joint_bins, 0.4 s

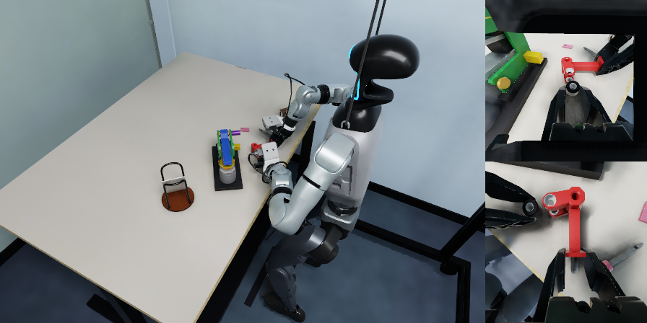R joints -39 -56 35 -25 73 72 -14, 254 -87 21, 33 36 -87, 74 -67 0, 24. L joints -23 44 -61 -23 -38 12 23, 248 0 29, 68 -62 -39, -67 -74 -1, 22. Camera -94 711 843, 35 -59 -73, -86 -52 1

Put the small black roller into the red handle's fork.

128 128 128 128 128 128 128 0 124 122 128 135 127 130 127 0
